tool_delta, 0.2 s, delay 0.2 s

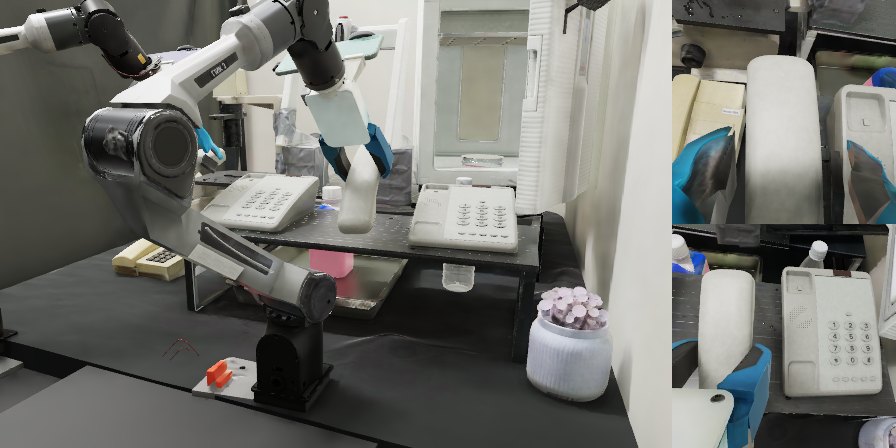R 49 115 842, 37 67 64, 92 -17 -36, 51. L -274 131 1061, 32 76 57, 93 -15 -32, 51. Camera 380, 0 23 97, 100 -1 0

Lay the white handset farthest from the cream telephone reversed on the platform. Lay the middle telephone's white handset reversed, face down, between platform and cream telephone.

R498491488502505502489 L506491495500501500490
